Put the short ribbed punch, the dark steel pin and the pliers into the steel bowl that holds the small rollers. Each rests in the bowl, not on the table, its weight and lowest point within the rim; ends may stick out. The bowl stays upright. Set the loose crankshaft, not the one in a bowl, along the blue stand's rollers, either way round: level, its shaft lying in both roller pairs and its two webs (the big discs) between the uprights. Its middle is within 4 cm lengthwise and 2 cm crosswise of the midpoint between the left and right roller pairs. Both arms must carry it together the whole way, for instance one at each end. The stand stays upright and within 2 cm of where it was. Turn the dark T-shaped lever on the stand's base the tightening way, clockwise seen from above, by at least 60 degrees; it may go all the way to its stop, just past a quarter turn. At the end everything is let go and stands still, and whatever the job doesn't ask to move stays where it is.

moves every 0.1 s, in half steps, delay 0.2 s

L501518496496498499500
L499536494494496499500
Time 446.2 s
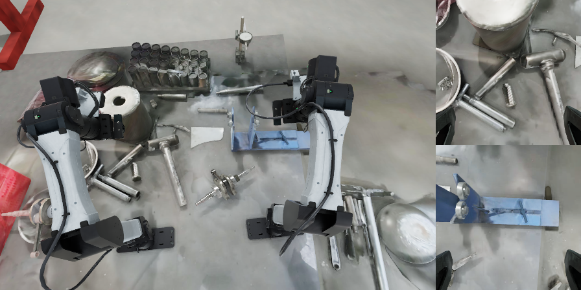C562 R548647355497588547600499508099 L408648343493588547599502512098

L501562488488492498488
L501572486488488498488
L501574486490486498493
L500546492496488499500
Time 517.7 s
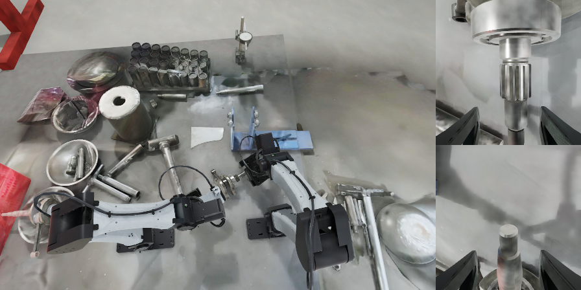C562 R516712333462590522551540424055 L476712307505585552550543425055

R502520500 L509510498
R504510501 L509500496
R504504499 L505494495
R505504497 L505494495
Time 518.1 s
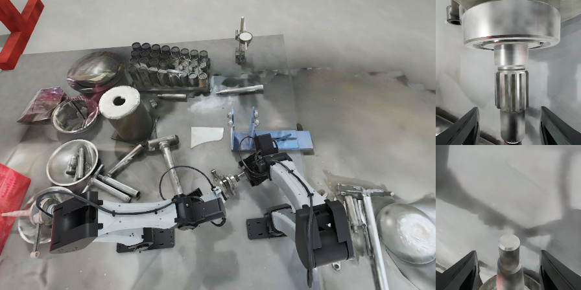C562 R515713334462590523551541424055 L477713307506585552550543425055

R505504497 L507494495
R504504499 L507494495
R504504501 L507494495
R504504501 L507494495
R504504501 L507494495
R504504501 L507494495
R504504501 L509492496
R504504499 L509492498
R502502498 L508492500
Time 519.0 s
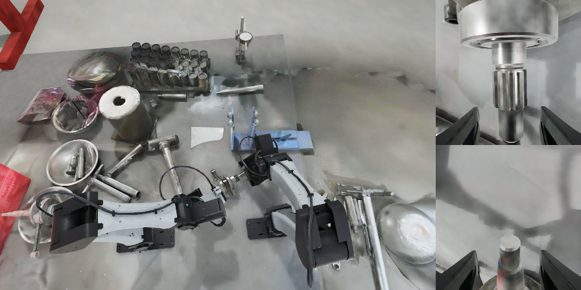C562 R515713334462590523551541424055 L477713307506586551550542424055

R502502498 L504496499
L504496501
L506496501
L506496501
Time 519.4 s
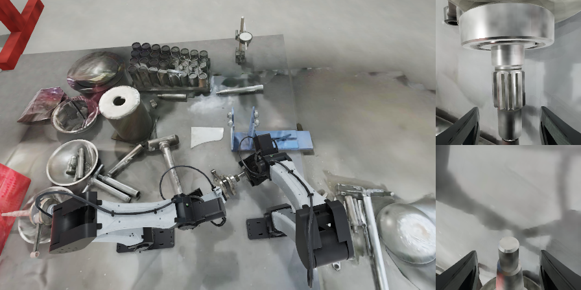C562 R516713334463590523551540424055 L477712306507586551550541424055

L506496501
L506496501
L506496501
L504496501
L504498501
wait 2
R500502500500500500460 L502498500500500498460
R500502500500500500460 L502498500500500498460
R500502500500500500465 L502498500500500498464
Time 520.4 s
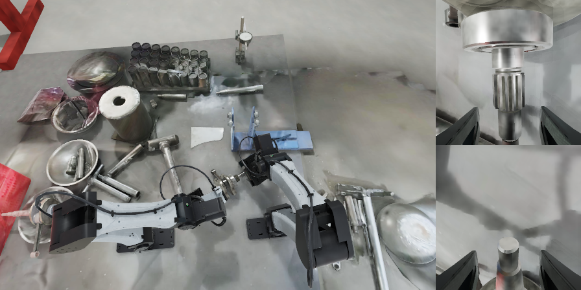C562 R516713334463590523551540424026 L477712306507586551550541424027

R500502500500500500485 L502498500500500498484
R500502500500500500486 L500498502502500498485
R500502500500500500486 L500498500502500498485
L500498502502500498485
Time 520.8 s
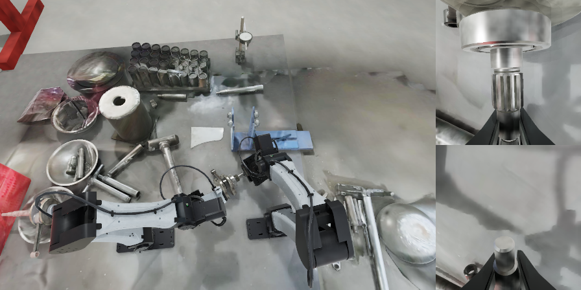C562 R516713334463590522551540424016 L477712306507586551550541423016

R500496500 L500492502
R500488500 L500488502
R500480500 L500478502
R500470502 L500468502
R499460504 L500460502
R498450510 L499452506
R496440520510498502490 L499444514510498500490
R492430527514498503490 L497438522514496501490
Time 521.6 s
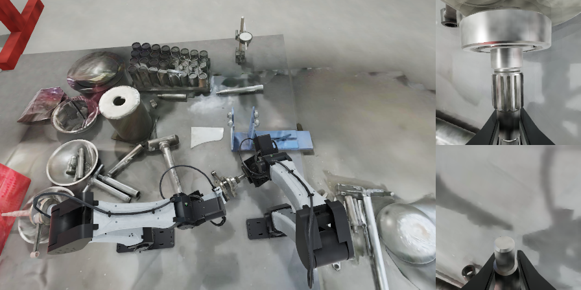C562 R517713330465592517550534420016 L478711304509589545549535420016

R493422533518496504490 L498432528518496502490
R496418536518498504490 L500428531518496502490
R498414538519498506490 L503424535518496500490
R500410541519496506490 L506420538520498500490
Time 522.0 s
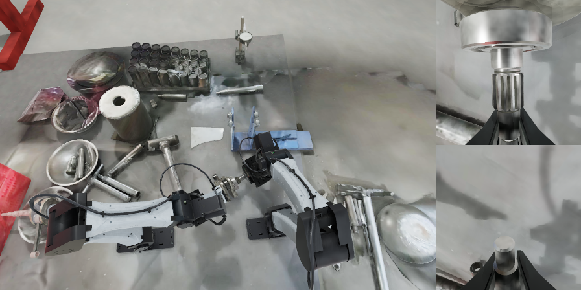C562 R517709330466593515551532420016 L478706303508590543549534420016

R503404544519498506490 L507414542521500498490
R507398544520502504490 L508408547519502498490
R511396543520508504490 L506404557519510498490
R514394542518514504490 L503400562519516498490
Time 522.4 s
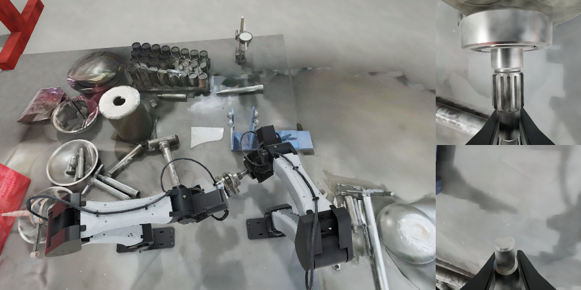C562 R519700333467593516549532419016 L480698307508590544548535420016

R516394538518520504490 L503398570519524498490
R521392537518526504490 L505394575517528497490
R524390540518530504490 L507390583517532497490
R528386543518532504490 L510388590517536496490
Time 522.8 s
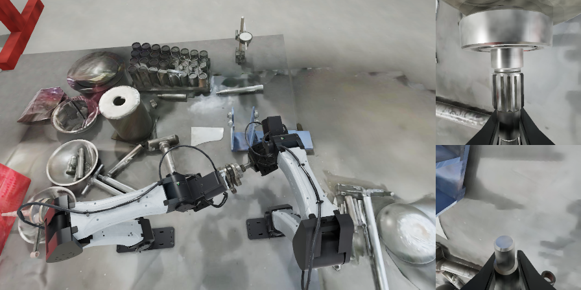C562 R522692335468593519541532415016 L480689313512590542540535415016

R530380551520530502490 L516382597518534494490
R532380560520528502490 L523380603518532494490
R534376571520522500490 L529376604518526494490
R537372577522518501490 L533372605520522492490
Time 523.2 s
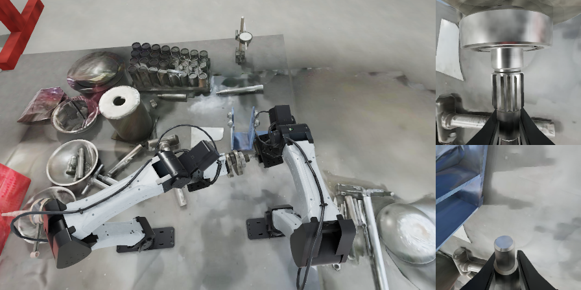C562 R527678340472593524524531408016 L481676327519590538523534409016

R537374584523516499490 L536374608520520492490
R537378586523516499490 L536378608521518490490
R534396583523514499490 L535394606519518490490
R532412580523514499490 L532410601519518490490
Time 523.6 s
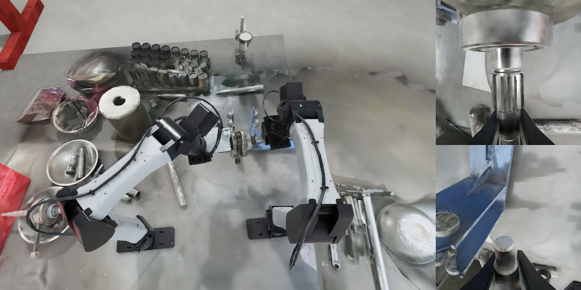C562 R531667350474593526517530406016 L485664340522591536516533407016

R525428565523512497490 L528424582519516490490
R524432569523512497490 L528432582519514488490
R524432571526510495490 L527434585521514486490
R519432563528508496490 L525436575523512487490
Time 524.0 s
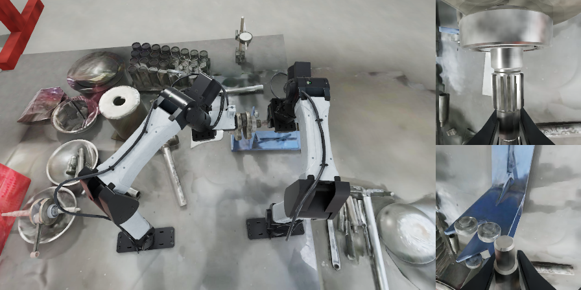C562 R535663359476594525510528405016 L488659352524591533509531405016

R518442561529508496490 L523446572525512487490
R515448554527508498490 L521452564523510487490
R513450554527508498490 L520454561523510487490
R513446554529506496490 L520452559525508487490
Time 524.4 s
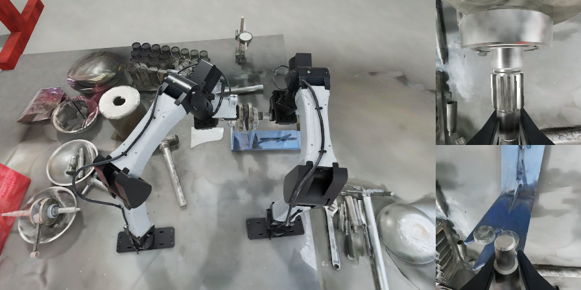C562 R537663364478594525506527404016 L490659360526592530505530405016

R512444550531504496490 L519450555527508487490
R512440548533504497490 L518446551529508488490
R510438547533504497490 L518446551529506488490
R510438549533504497490 L518446551529506488490
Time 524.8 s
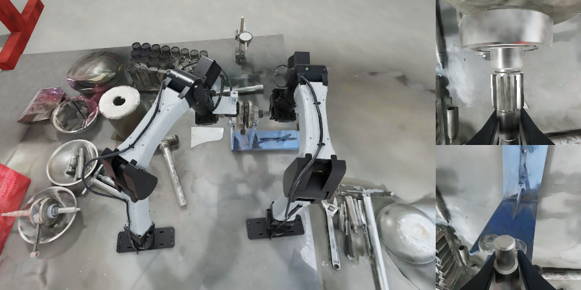C562 R538665367479595524504525403016 L490662364527592528503528404016

R510438549533502497490 L518446551529506488490
R510438547533502499490 L516448548529506488490
R510436547533502499490 L516450548529506488490
R509434543533502499490 L517448545529506488490
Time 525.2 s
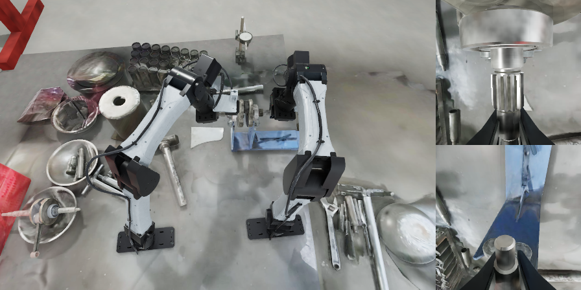C562 R538666369480595524503525403016 L491663366528592528502528404016

R508432540535502499490 L516444542529506488490
R508430539535502499490 L514442540529506488490
R506430538535502499490 L512440537529506488490
R507430536535502499490 L513440535529504488490
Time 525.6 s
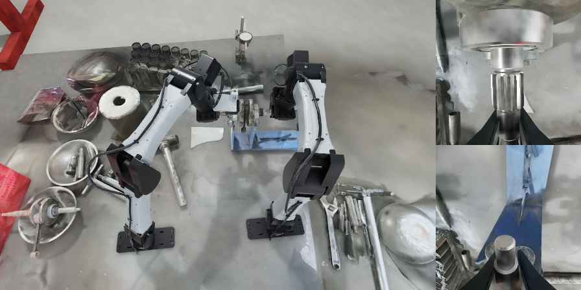C562 R538666370481595524503525403016 L491663367529592527502528404016

R507430536535502499490 L513440535531504490490
R507430536535502499490 L512440537531504490490
R507430536535502499490 L513440535529504490490
R507430536535502499490 L513440535529504488490
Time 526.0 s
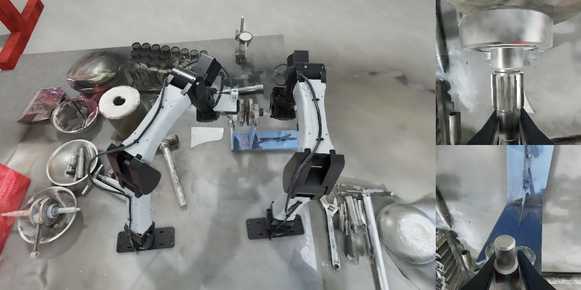C562 R538666370481595524503525403016 L491664367529592527502528404016

R505432536533502501490 L513442535529504490490
R504440531531500500490 L510446531527504489490
R499450526526500501490 L505450524522502492490
R495458522522498505490 L500456518520502494490
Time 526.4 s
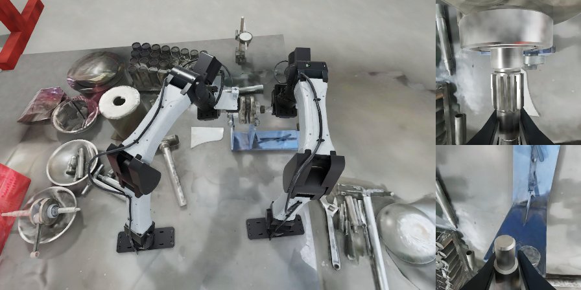C562 R540663372484594529502529404016 L493662370531590531502533405016

R496458520522500505490 L501456516519502496490
R496460520522498505490 L501456516517502496490
R496460520522498505490 L501456516517502496490
R494460519522498505490 L501456516517502496490
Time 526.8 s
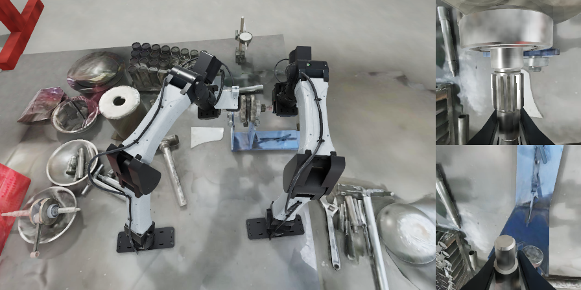C562 R540663372484594529502530405016 L493662370531590532502533406016

R496460520522498505490 L501458516518502494490
R496460520522498505490 L501458516518502494490
R496460520522498505490 L501458516518502494490
R496460520522498505490 L501458516518502494490
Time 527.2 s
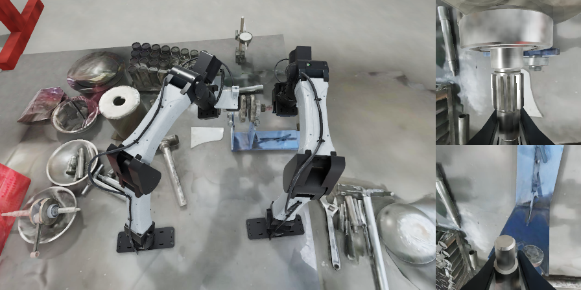C562 R540662372483594529502530405016 L493661370531590532501533406016

R496460520522498505490 L501458516518502494490
R496462520522498505490 L501458515517502496490
R494464517520498504490 L499460512515502495490
R493470513516498503490 L498466508513502495490
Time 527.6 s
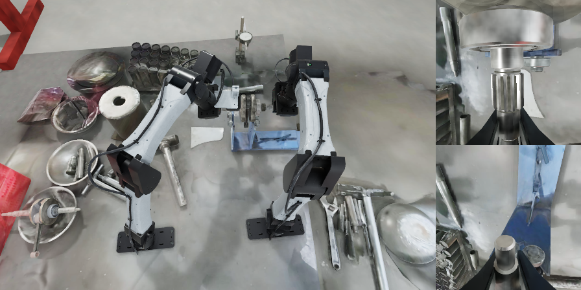C562 R540661373484594531502532405016 L493660371532589533501535406016

R494478511512498502490 L499472504509500496490
R492482509511498504490 L497476503509500496490
R492482509511498504490 L497476503509500496490
R492482509511498504490 L498476502509500496490
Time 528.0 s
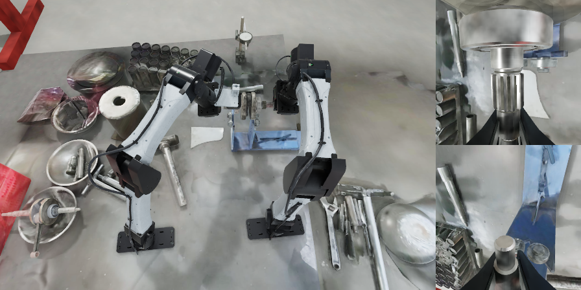C562 R540660373484593533502534406016 L493659371532588535501537407016

R492482509509498504490 L498476502507500495490
R492482509509498504490 L498476502507500497490
R490484508509498504490 L496476501507500497490
R490484508509498504490 L496476501507500497490
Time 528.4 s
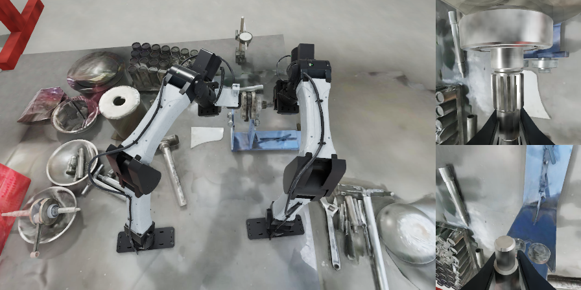C562 R541660374484593534502535406016 L493659372532588536501537407016

R492484509509498504490 L496478499507500497490
R492486509507498504490 L496478499507500497490
R492486509507498504490 L496480499507500497490
R492486509507496504490 L496480499507500497490
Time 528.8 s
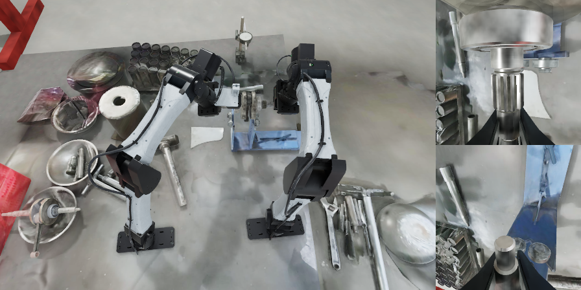C562 R541659374484593534501535406016 L493659372532588536501538407016

R492486509507498504490 L496480499507500497490
R492486509507498504490 L496480499507500497490
R492486509507496504490 L496480499507500497490
R492486509507496504490 L496480499507500497490
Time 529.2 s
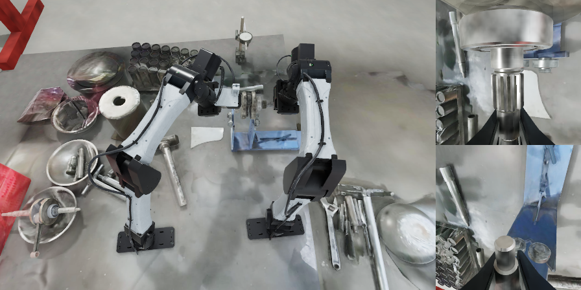C562 R541659374484593534501535406016 L493659372532588536501538407016

R490486508507498504490 L496480499505500497490
R492488507507498504490 L496482499
R492490507507498504490 L498484500
R492492507505498503490 L498484500
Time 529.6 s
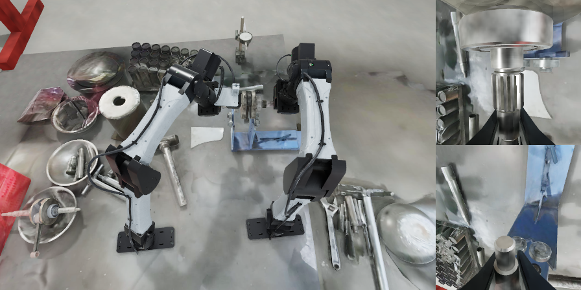C562 R540659374483592535502536407016 L493658372532587537501539408016

R492492507505498503490 L498486500
R492492507505498503490 L498486500
R492492507505498503490 L498486500
R492492507505498503490 L498486500
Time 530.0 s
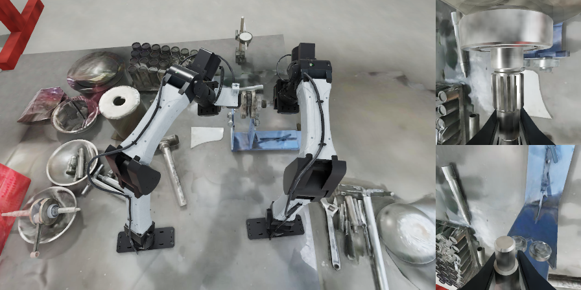C562 R540659374483592535502536407016 L493658372533587537501539408016

R492492507505498503490 L498486500
R494492507505498503490 L498486500
R494494507 L498488500
R496496507 L500490500
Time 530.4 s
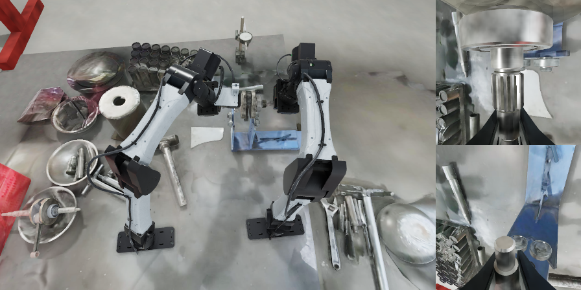C562 R540658374483592536502537407016 L493657372532587538501539408016

R497498505 L500492500
R497498505 L500494500
R497498505 L500494500
R499498506 L500494500
